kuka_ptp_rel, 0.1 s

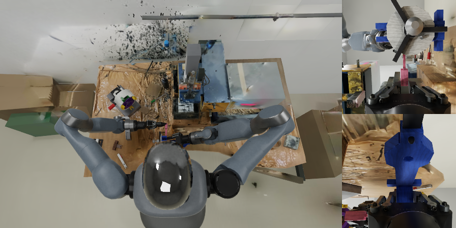R joints -143 -44 61 121 -125 -17 2, 251 32 99, 0 87 -50, -100 0 0, 34. L joints -28 -47 124 -90 39 -14 -69, 355 32 141, 3 -100 0, 1 0 -100, 16. Camera -16 -15 1283, 36 1 -93, -1 -100 -1

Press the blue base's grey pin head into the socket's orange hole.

R: GRIP(17.9)
L: PTP_REL {A1 0.70, A2 0.90, A3 -1.31, A4 0.19, A5 1.03, A6 -0.65, A7 0.56}
L: GRIP(0.0)
